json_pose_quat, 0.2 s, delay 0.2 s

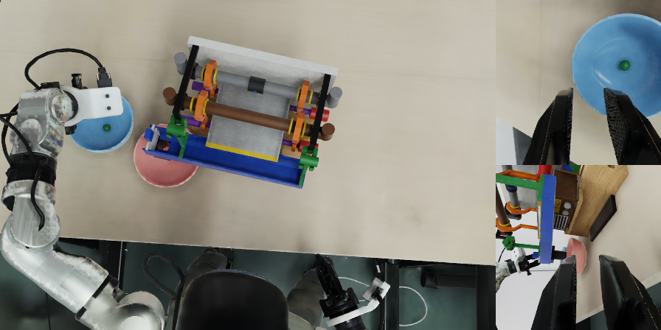R 142 -124 102, 87 47 -12, 0 -24 -97, 17. L 368 325 142, 46 -3 -89, -87 -21 -44, 24. Camera 77 -5 940, 26 3 -97, 13 -99 0
{"right": {"position": [0.142, -0.124, 0.102], "rotation": [0.530, -0.681, 0.311, -0.398], "gripper": 0.017}, "left": {"position": [0.368, 0.325, 0.142], "rotation": [0.136, -0.755, 0.613, -0.191], "gripper": 0.024}}

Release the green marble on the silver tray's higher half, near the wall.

{"left": {"position": [0.368, 0.332, 0.125], "rotation": [0.095, -0.849, 0.469, -0.223]}}
